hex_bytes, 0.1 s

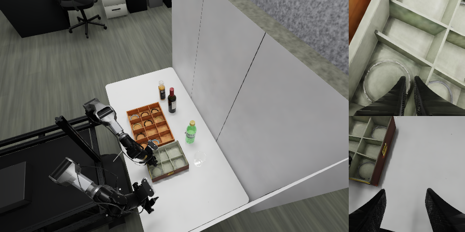R -102 927 178, 49 79 36, 59 1 -81, 50. L -120 1092 397, 40 91 7, 67 -24 -70, 11. Camera 1133, 0 83 55, 100 0 0

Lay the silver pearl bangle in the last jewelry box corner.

8008008008008008007E984283B7767EC800801E93
